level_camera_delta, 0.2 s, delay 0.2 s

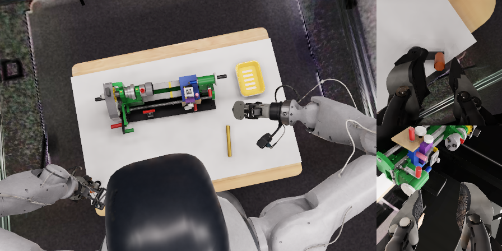R 164 1162 228, -90 42 14, -44 -85 -30, 41. L -348 1325 -42, 24 96 -12, -46 1 -89, 22. Camera 1361, 0 99 15, 100 0 0

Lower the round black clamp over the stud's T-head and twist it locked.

R500500500500500500499 L502509499500500500499
